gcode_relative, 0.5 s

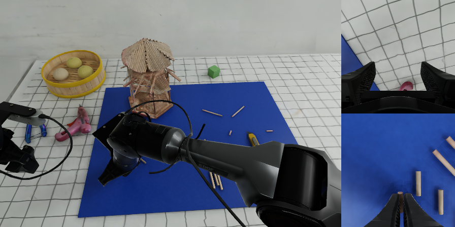R 292 177 24, 21 23 -95, 75 -66 0, 3. L 269 396 107, 11 -5 -99, 31 95 -2, 70. Camera 27 60 535, 66 -2 -75, -3 -100 0

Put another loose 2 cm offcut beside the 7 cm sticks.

T1 G91 G1 X-0.1 Y-0.3 Z2.9 A0.0 B0.0 C0.0 S17.8
T2 G91 G1 X0.0 Y0.0 Z0.0 A0.0 B0.0 C0.0 S69.6
